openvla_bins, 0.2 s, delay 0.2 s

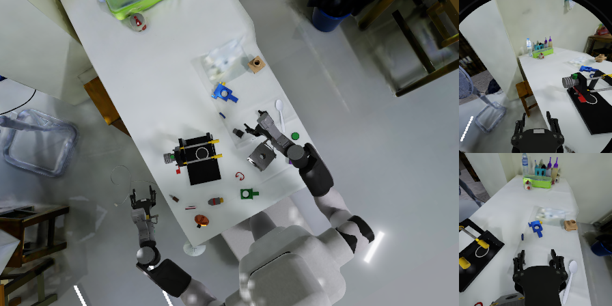R 98 -134 1183, -54 -56 62, 74 -67 4, 70. L -346 151 1169, -24 -82 52, 97 -18 17, 57. Camera 1318, -1 -5 -100

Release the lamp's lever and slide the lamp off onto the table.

128 128 128 128 128 128 255 132 123 127 139 108 146 204
